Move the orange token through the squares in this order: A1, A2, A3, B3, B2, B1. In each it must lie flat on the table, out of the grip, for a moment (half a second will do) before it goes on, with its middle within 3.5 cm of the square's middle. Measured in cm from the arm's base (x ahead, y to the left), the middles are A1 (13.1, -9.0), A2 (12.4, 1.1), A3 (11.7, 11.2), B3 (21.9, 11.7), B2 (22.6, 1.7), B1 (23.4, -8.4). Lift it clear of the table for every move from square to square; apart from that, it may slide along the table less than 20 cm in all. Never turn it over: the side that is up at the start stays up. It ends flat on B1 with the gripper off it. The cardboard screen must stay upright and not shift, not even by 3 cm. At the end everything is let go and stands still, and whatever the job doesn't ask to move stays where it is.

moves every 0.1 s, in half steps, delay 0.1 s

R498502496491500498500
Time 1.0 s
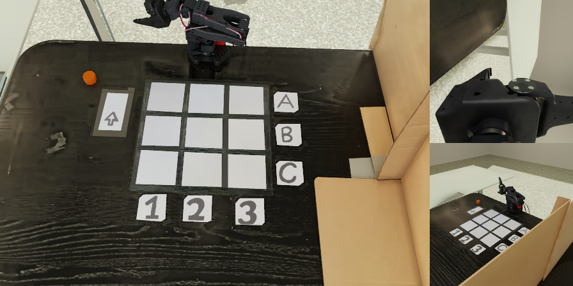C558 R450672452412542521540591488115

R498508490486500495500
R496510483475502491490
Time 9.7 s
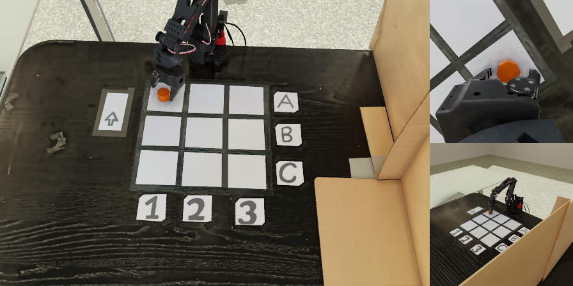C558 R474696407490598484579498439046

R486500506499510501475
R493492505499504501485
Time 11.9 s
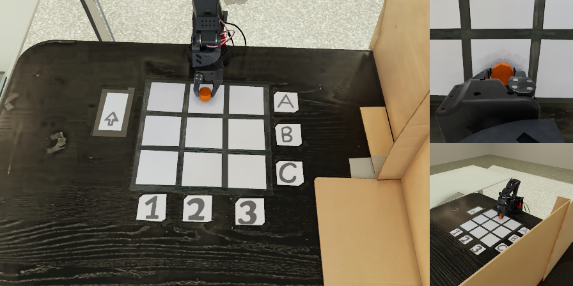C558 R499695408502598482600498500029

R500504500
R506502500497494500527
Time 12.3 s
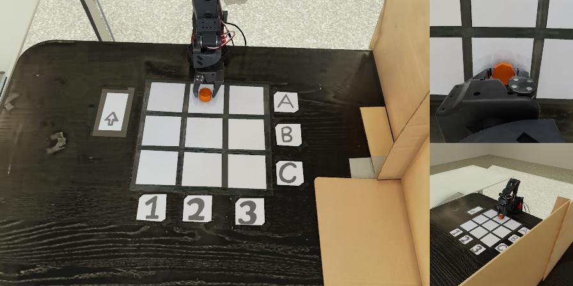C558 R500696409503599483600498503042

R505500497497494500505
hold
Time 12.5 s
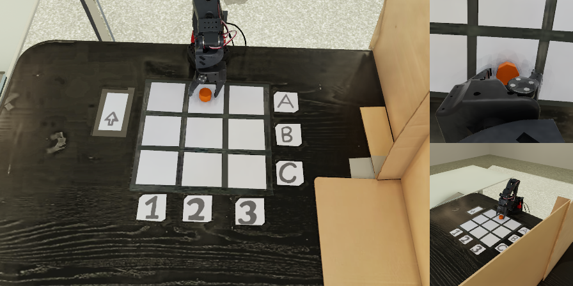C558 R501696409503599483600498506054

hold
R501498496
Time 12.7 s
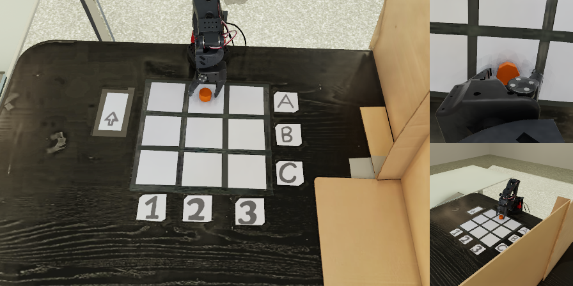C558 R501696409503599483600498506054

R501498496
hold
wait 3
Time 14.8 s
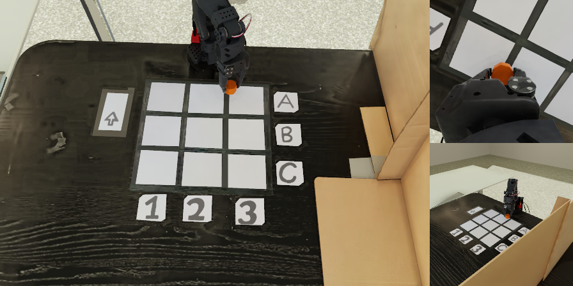C558 R516688408510598485588498547029

R530512500501480501490
R518516498500488500490
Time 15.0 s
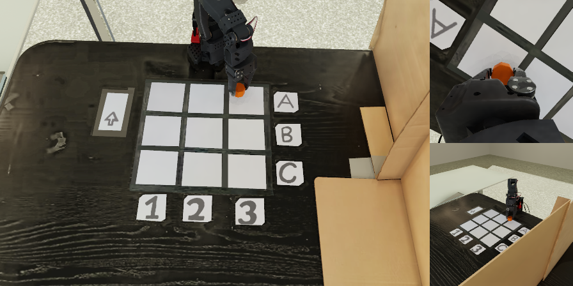C558 R520690408511598486583498555029

R517522499500490500490
R514524502501490501490
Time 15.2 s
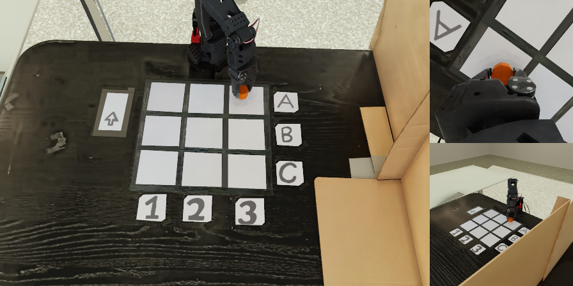C558 R523692408512598486581498558029

R510518501501494501490
R504516504
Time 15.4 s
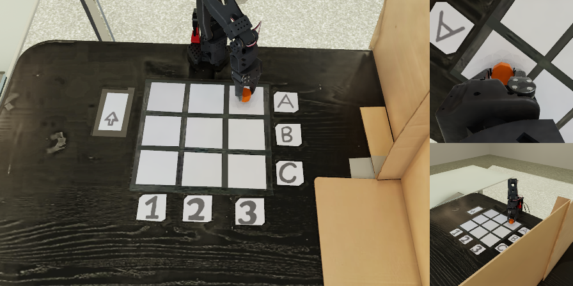C558 R524693407513598486580498560029

R503516503
R500512503
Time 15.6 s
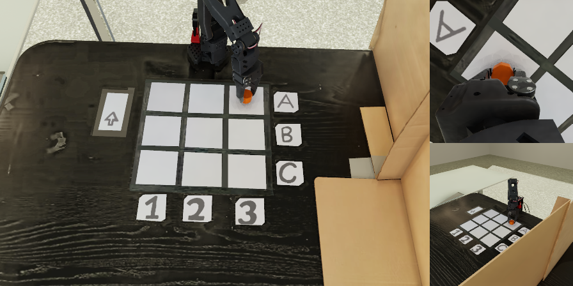C558 R525695407513598486579498561029

R497508503
R499506501
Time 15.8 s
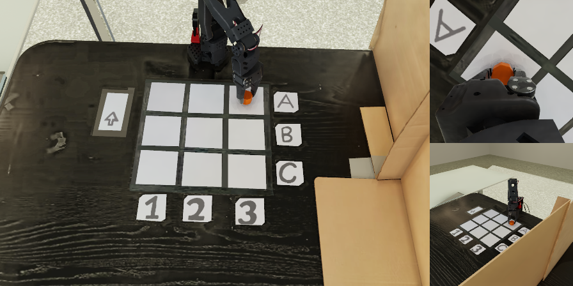C558 R525696407513598486579498562029

R503502505501494501527
R508500509500490500527
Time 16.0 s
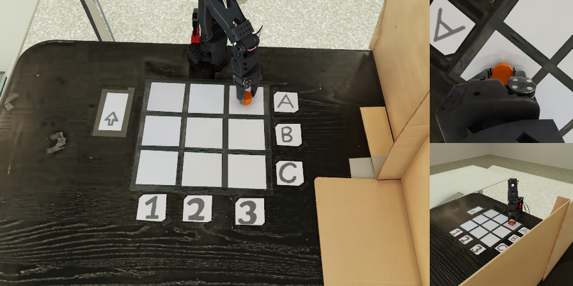C558 R525696408513598486578498562032

R508500509500492500520
R503500505501496501505
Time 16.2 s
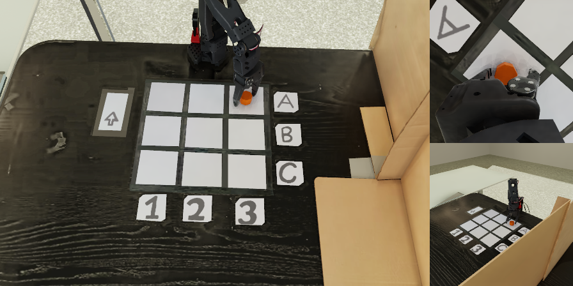C558 R526696409513598487576498565052

hold
hold
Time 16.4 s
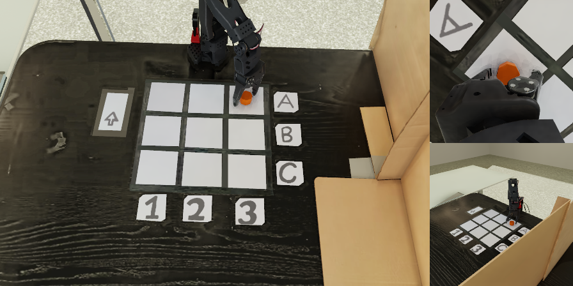C558 R526696409513598487576498565054

hold
R494500497501504501485
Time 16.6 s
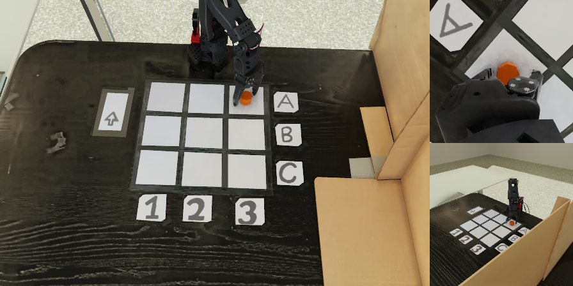C558 R526696409513598487576498565054

R488500492500508500485
R487500491500510500467
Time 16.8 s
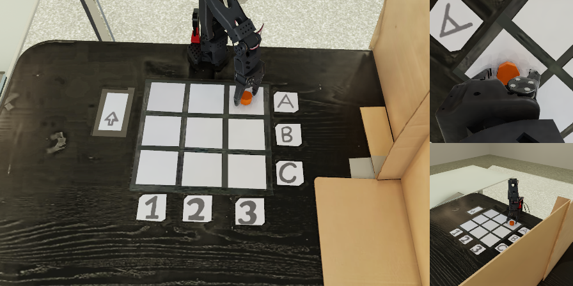C558 R526696409513598487576498565046

R490500491500510500475
R494492495500506500484
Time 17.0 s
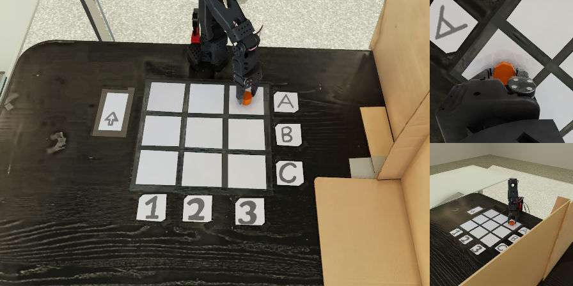C558 R525696408513598487578498563031

R496486496501504501488
R498472485500508500488
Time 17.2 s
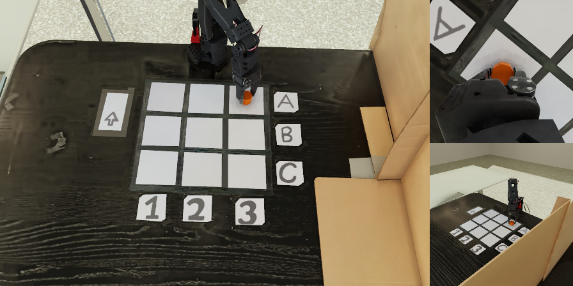C558 R525696408512598487579498562029

R498460469499512499488
R499462453499518499490
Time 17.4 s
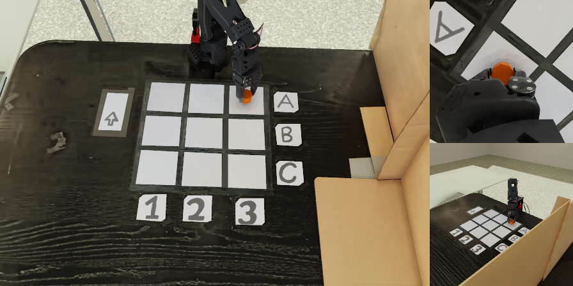C558 R525693406512598487580498559029

R498472445500520500490
R495488442501520501490
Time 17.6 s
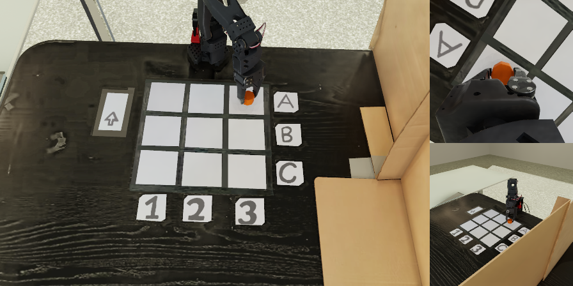C558 R525689400513598484584498554029

R495498439501518501490
R495510439501516501490
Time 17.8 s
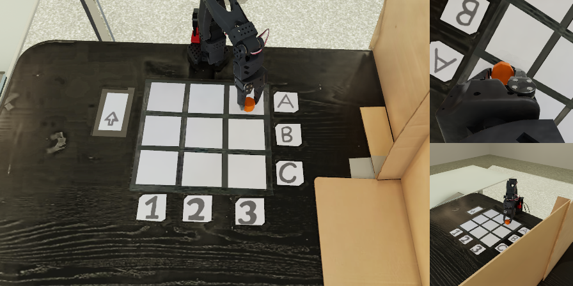C558 R525687394512598483588498548029

R494520444501514501490
R495514466501508501490
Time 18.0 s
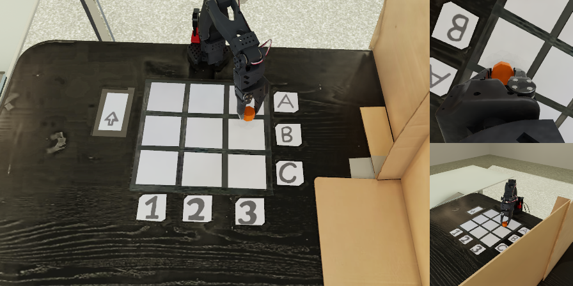C558 R525689388510598483590498543029

R496518478501506501490
R496526478
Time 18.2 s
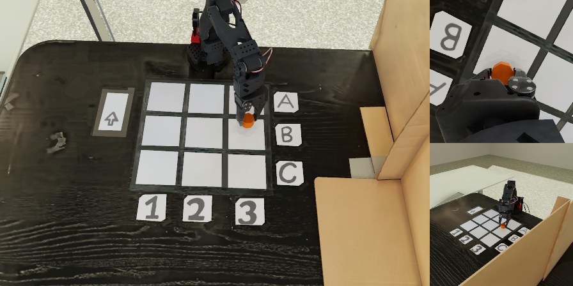C558 R525691385510598484591498541029

R495528482500504500490
R496520486
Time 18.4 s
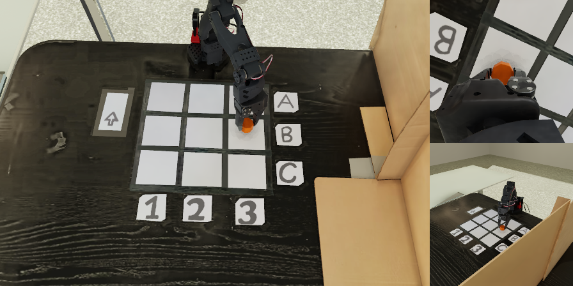C558 R524694384509599485592498540029

R497516492
R497510495
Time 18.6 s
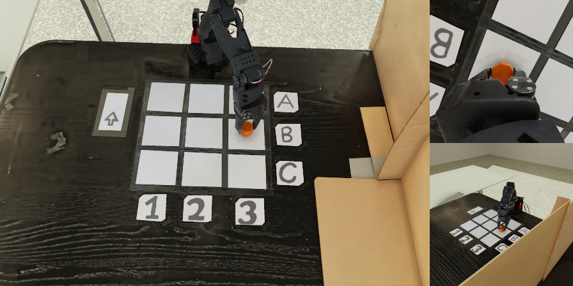C558 R524695383509598485592498540029

R496506496
R503502500500498500527
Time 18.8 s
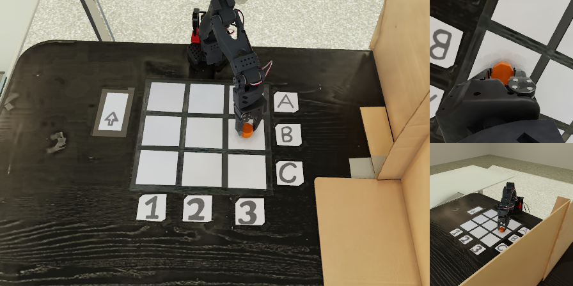C558 R524696383509598484592498540029

R507502504500496500527
R510500504500494500520
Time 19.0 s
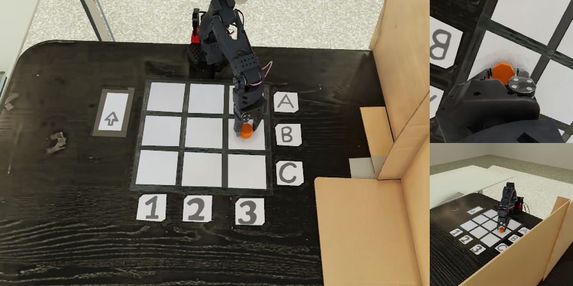C558 R524696383509598484592498540042

R512500505500492500505
R513500506500492500500
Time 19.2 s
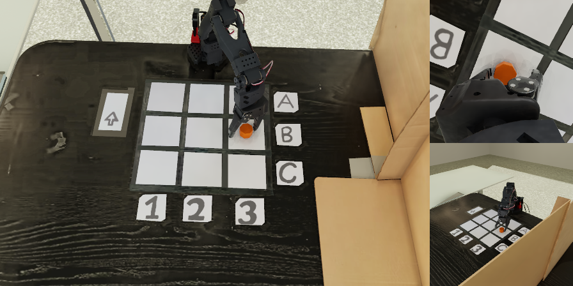C558 R525696383509598484591498541054

R509500502
hold
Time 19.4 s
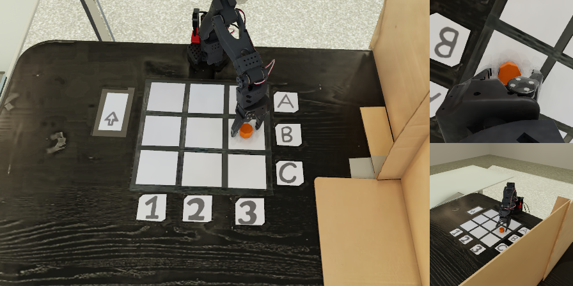C558 R527696384509598485590498543054

hold
hold
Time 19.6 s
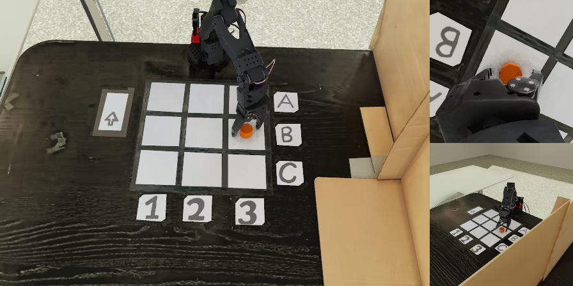C558 R527696384510598485590498543054

hold
R490500496500504500485
R478500494500510500485
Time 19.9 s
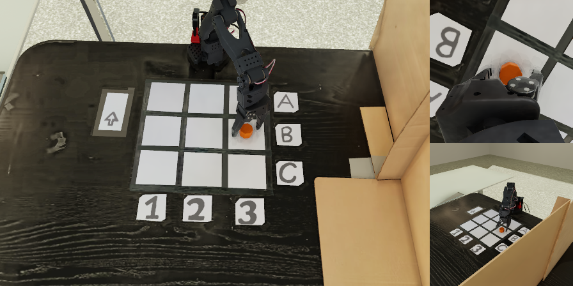C558 R527696384510598485590498544052

R481500494500510500467
R483502495500508500475
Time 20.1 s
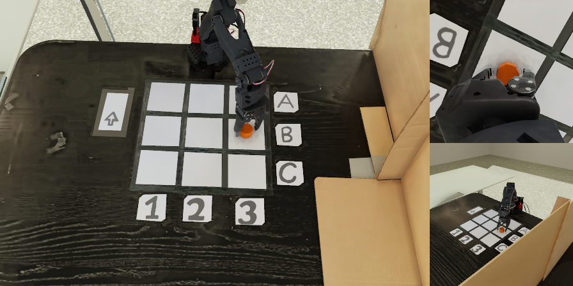C558 R525696383509598485591498541038

R490494496500504500484
R491484498500504500488
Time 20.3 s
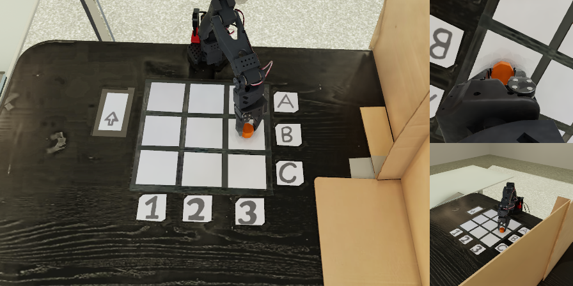C558 R524697383509598484592498540029

R482470500500508500488
R470458497500514500488
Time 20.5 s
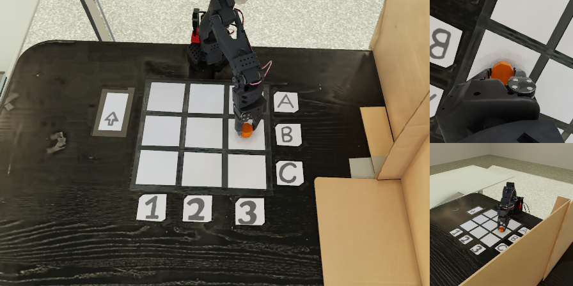C558 R524695383509598484592498539029

R454462497500522500490
R445470499499526499490
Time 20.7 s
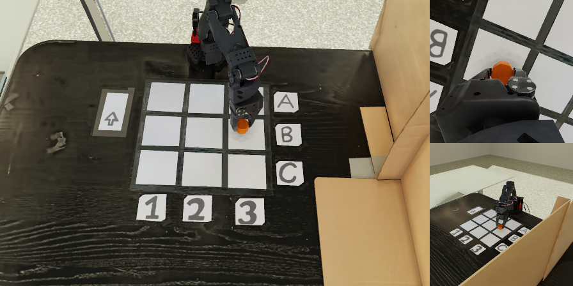C558 R520691383508598484594498534029

R438484501500530500490
R436496502503530500490
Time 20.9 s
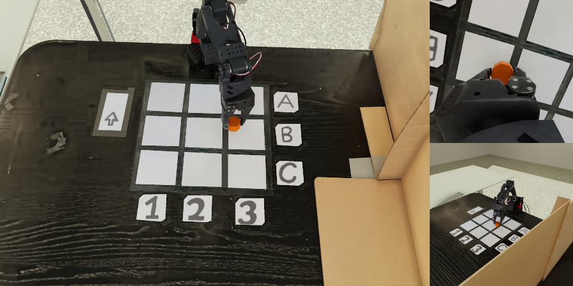C558 R515688382507598482597498525029

R436508502503532500490
R442516502500530500490
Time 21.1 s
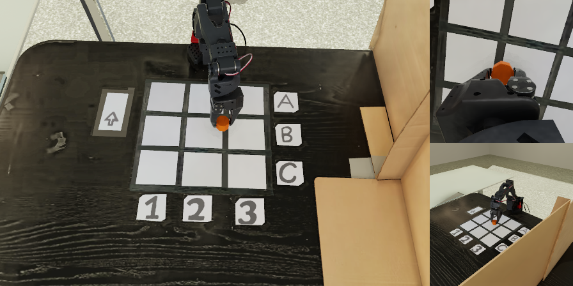C558 R508689382505598483599498515029

R463512502500518500490
R477518501500512500490
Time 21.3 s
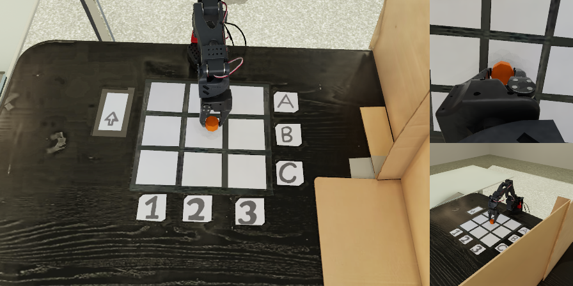C558 R503690383503599484600498506029

R479524500497512500490
R477526501500512500490
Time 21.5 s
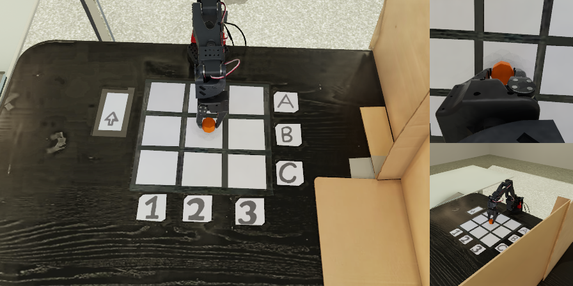C558 R501692382503598481600498503029

R486522504503508500490
R493518502
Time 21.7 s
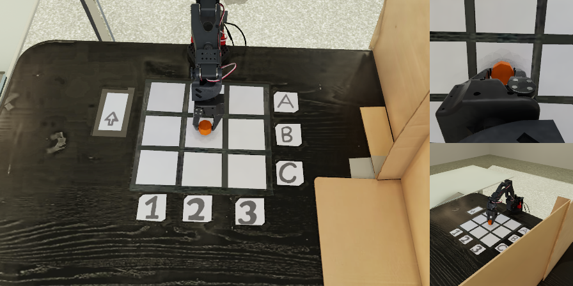C558 R500694382502598481600498500029

R495512503
R496508502
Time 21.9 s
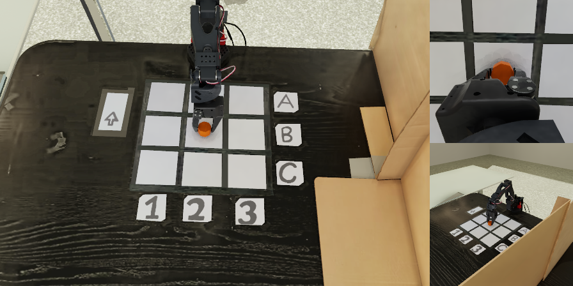C558 R499695382502598481600498500029

R501504501500500500526
R509502502500496500526
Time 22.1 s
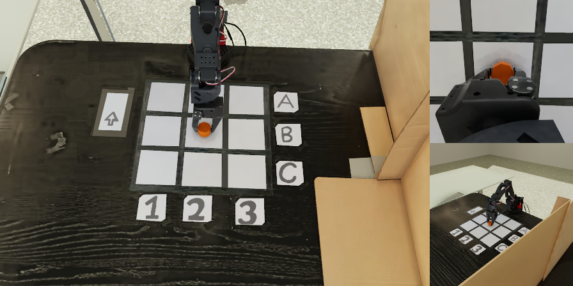C558 R499696382502598482600498500032

R513500501500494500521
R516500501500494500506
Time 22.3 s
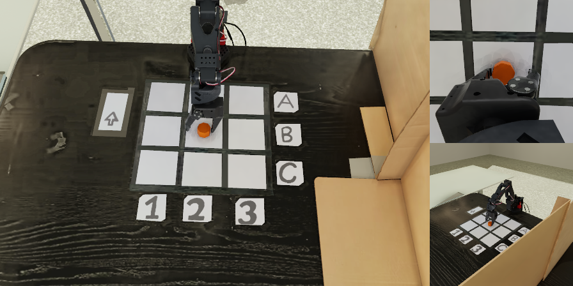C558 R500696382502598482600498500051

R513500501500494500500
R507500501
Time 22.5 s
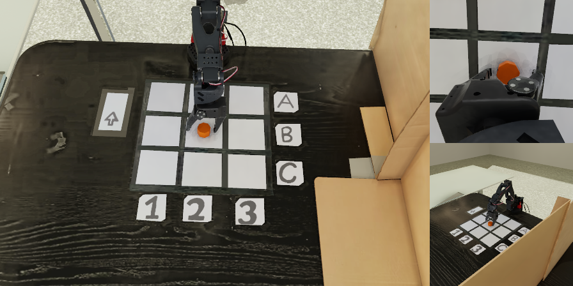C558 R501696382503598482600498503054

hold
hold
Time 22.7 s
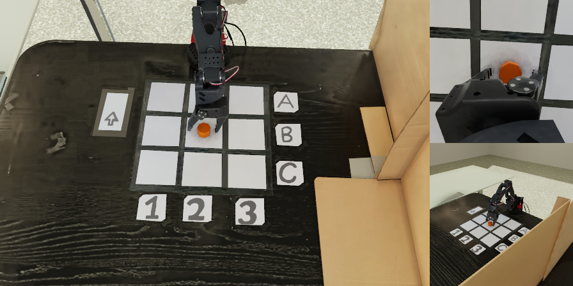C558 R502696383503598482600498504054

hold
R490500499500506500484
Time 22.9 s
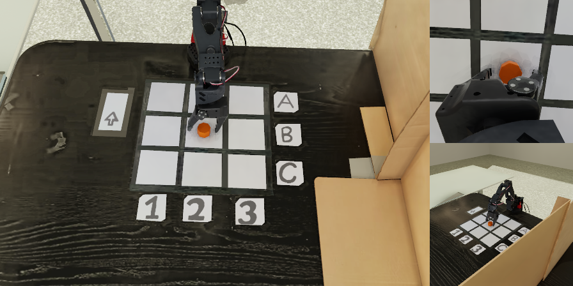C558 R502696383503598482600498504054

R480500498500510500484
R480500498500510500467
